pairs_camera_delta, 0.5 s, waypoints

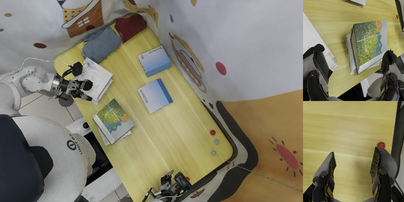R 112 344 879, 48 -34 81, 65 76 -6, 61. L -298 -42 963, 86 23 45, 21 65 -73, 89. Camera 1086, 0 -16 -99

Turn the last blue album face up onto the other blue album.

R: rotation rx=+0.0 ry=+0.1 rz=-0.1 grip=-1 | L: position x=+130 y=-145 z=+42 rotation rx=+28.7 ry=+6.0 rz=+10.3 grip=+9
